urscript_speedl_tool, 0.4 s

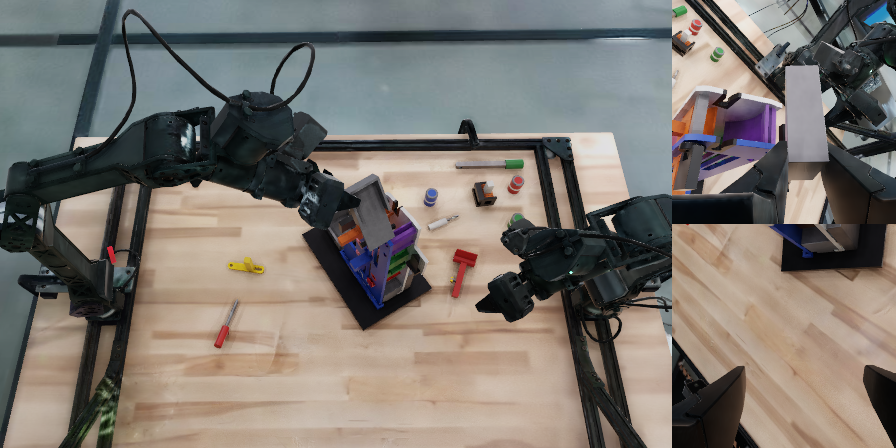R 235 814 259, -58 81 -9, 68 54 51, 63. L 9 648 342, 84 54 0, 41 -63 -66, 17. Camera 1041, -1 90 43, 100 1 0

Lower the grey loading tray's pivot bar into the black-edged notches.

speedl(in_tool([-0.019, 0.017, -0.004, 0.04, -0.07, -0.01]), a=5) # right
rq_move(51) # right
speedl(in_tool([0.029, -0.021, 0.017, 0.07, 0.03, 0.12]), a=5) # left
rq_move(255) # left
